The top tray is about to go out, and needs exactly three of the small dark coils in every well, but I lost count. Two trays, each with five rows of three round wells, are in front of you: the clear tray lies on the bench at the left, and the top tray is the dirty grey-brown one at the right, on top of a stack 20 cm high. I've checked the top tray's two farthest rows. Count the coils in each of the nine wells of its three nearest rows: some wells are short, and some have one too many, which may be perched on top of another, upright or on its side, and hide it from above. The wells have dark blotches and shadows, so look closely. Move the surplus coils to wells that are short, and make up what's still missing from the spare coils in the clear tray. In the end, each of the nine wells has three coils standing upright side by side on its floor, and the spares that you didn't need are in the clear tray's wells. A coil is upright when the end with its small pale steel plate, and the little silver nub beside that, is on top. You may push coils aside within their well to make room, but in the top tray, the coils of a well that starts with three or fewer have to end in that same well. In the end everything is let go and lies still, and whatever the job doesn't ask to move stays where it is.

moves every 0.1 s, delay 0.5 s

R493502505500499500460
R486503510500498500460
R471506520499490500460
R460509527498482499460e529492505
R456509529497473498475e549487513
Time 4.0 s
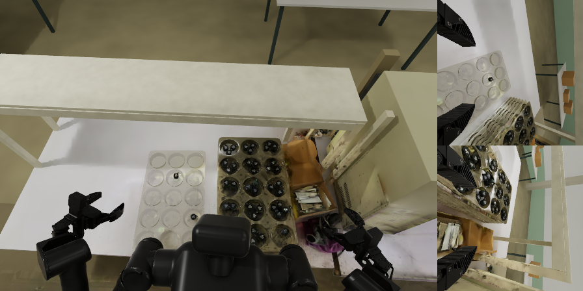C557 R615746331469530590595500532105e577758223 L395745343536556574591498458105e399746234

R458512526495468498485
R460512527496467498494
R460512527497467497500
R460512527497467497500
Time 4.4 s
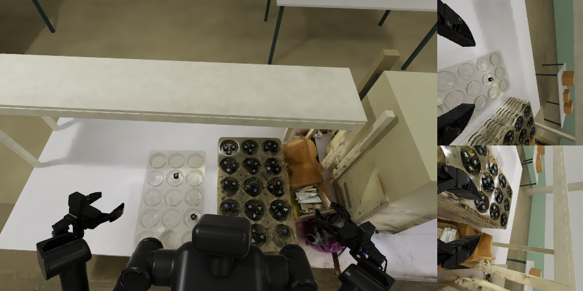C557 R605748339458531585590499544060e583757226 L395745343536556574591498458105e399746234

R461512527497467496500
R461513527498467496500
R461513527498467496500
R462513526498467496500
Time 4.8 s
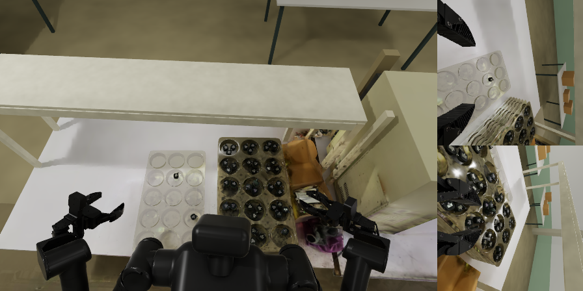C557 R588752349426538555560500580046e604751239 L395745343536556574591498458105e399746234

R463513527499467495500e493485588
R463514529501469495500e475493587
R463515530501471496500
R464515527501480498500
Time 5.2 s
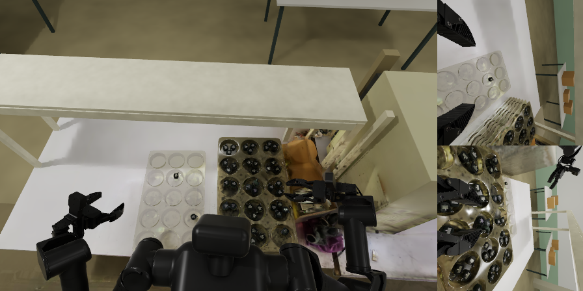C557 R572758359411543514516501599046e618743266 L395745343536556574591498458105e399746234

R472516523500489497500
R483515514500495498500
R490513508
R496510504e499492507
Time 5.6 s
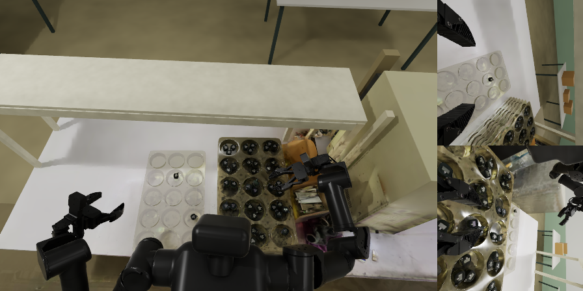C557 R557765369416548473470501595046e614739297 L395745343536556574591498458105e399746234

R497507502e502489506
R502505501
R501502500
hold
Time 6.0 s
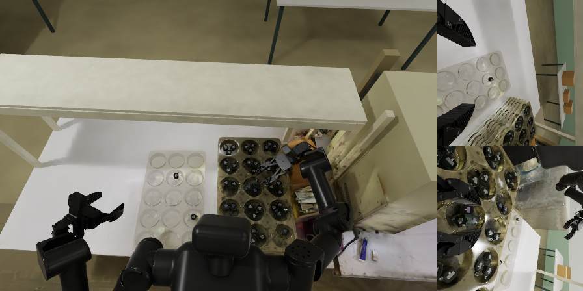C557 R549770376421550466461501592046e606735312 L395745343536556574591498458105e399746234

hold
hold
hold
R500505500
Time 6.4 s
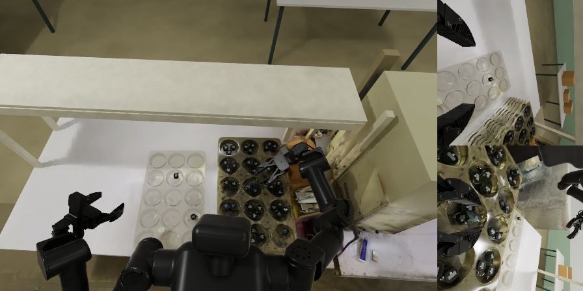C557 R548772376421550466461502592046e606733314 L395745343536556574591498458105e399746234

R500510499500499501500
R500516499
R500520498
R500517499e498497504
R500514499e499495505
R503511500
R502507500
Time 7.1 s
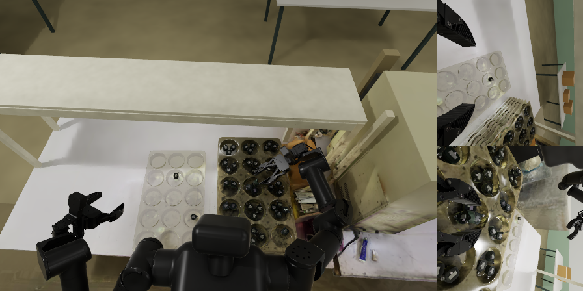C557 R548775376420550465460500592046e605734314 L395745343536556574591498458105e399746234

R500503500
R500502499
hold
hold
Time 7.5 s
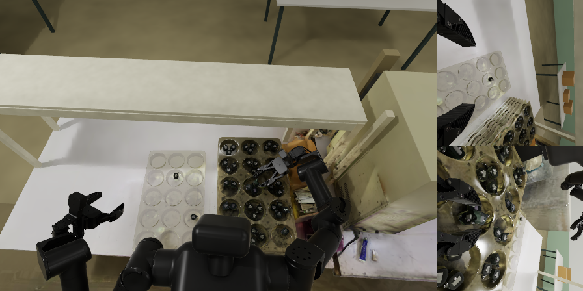C557 R548781376421550465460501592046e604734316 L395745343536556574591498458105e399746234

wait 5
R500500500500500500469
R500500500500500500469
R500500500500500500476
R500500500500500500487
R500500500500500500487
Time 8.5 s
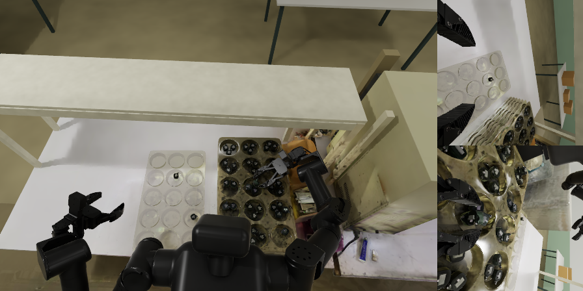C557 R548781376421550465460501592046e603734316 L395745343536556574591498458105e399746234

R500500500500500500487
hold
hold
R500492500
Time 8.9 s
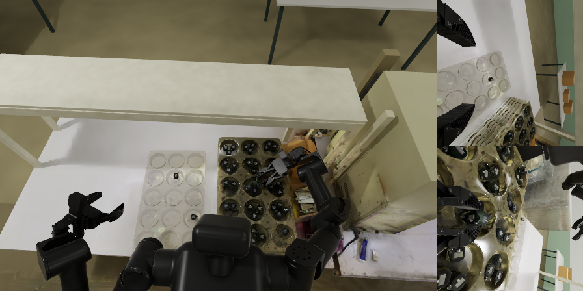C557 R548782376421550465460501592029e604734315 L395745343536556574591498458105e399746234

R500484500
R497478498
R494476496
R485482485508500499490
R477488477514500499490e533484471
R474494466521493496490e530484472
R473498462526487493490
R473496466526482491490
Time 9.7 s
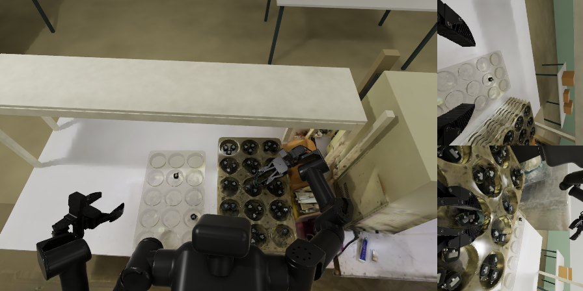C557 R547775374421550465460502592029e609731312 L395745343536556574591498458105e399746234

R478497471524480489490
R480496478523479487490
R483497481523479486490
R484497483522480484490
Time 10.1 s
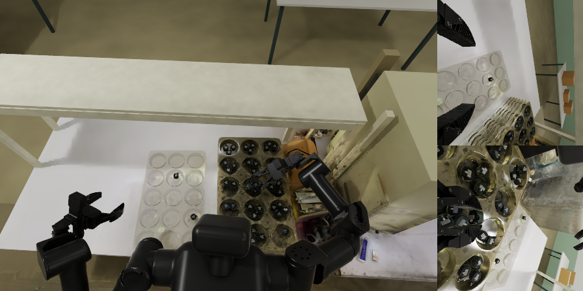C557 R537773364426564477454478586029e618726304 L395745343536556574591498458105e399746234

R485497483522481483490
R484496485523482483490e490503514
R485497485524483483490e487505515
R484498484524484484490
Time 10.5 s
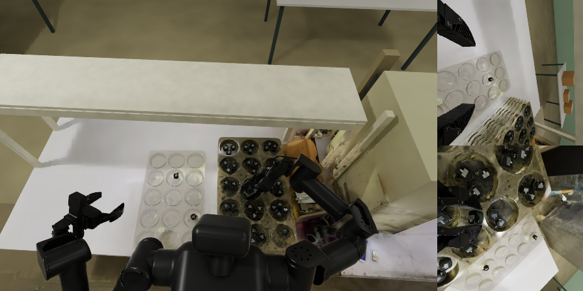C557 R530773355448584483426465558029e619723303 L395745343536556574591498458105e399746234

R485499483525485483490
R484500482526488484490
R482501479525490485490
R483504478517493489490e471501527
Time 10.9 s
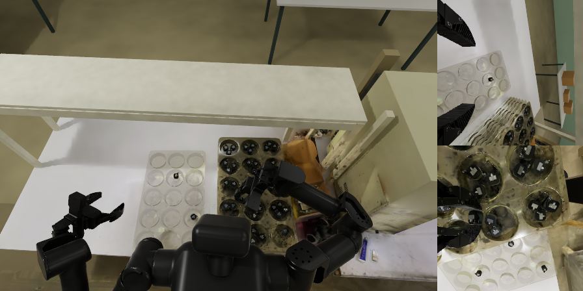C557 R525774350475597504407475526029e616724309 L395745343536556574591498458105e399746234

R484507479511496493490e471470537
R492506489507498495490
R497506492503498497490
R499505497
